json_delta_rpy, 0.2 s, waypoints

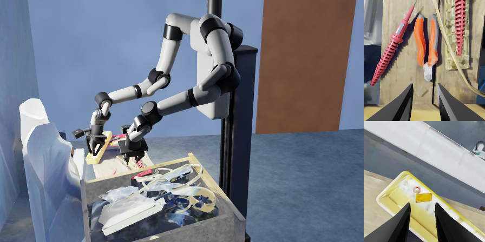R 542 -165 36, 22 6 -97, 27 -96 0, 32. L 454 178 127, 1 -38 -92, -100 -1 0, 32. Base. Camera 819 1618 831, -35 -87 -34, -93 37 0

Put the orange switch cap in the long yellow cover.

{"right": {"position": {"x": 3.2, "y": -2.4, "z": 11.9}, "rotation": {"roll": 0.5, "pitch": -0.1, "yaw": 0.3}, "grip": 0.35}, "left": {"position": {"x": 0.5, "y": 0.1, "z": -0.1}, "rotation": {"roll": 0.0, "pitch": -0.5, "yaw": -0.1}, "grip": 0.36}}
